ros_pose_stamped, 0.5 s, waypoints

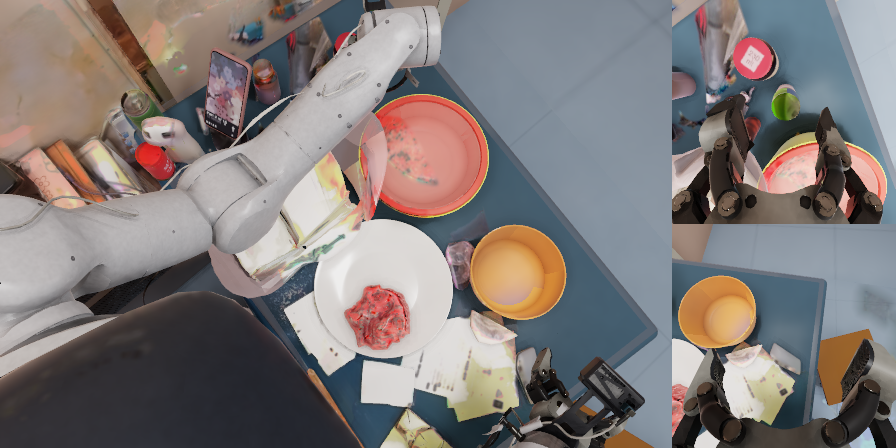R 461 -251 212, 81 10 -58, 13 -99 2, 121. L 574 361 152, 22 38 -90, 86 -51 0, 67. Camera 210 3 1032, 13 17 -98, 80 -61 0
right_pose: {position: {x: 0.4612, y: -0.2506, z: 0.2124}, orientation: {x: -0.887, y: -0.062, z: -0.458, w: 0.023}}
right_gripper: {position: 0.1206}
left_pose: {position: {x: 0.5742, y: 0.3609, z: 0.1518}, orientation: {x: -0.848, y: -0.480, z: -0.195, w: 0.113}}
left_gripper: {position: 0.0670}

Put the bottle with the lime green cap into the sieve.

left_pose: {position: {x: 0.5739, y: 0.3578, z: 0.0699}, orientation: {x: -0.845, y: -0.490, z: -0.187, w: 0.109}}
left_gripper: {position: 0.0659}
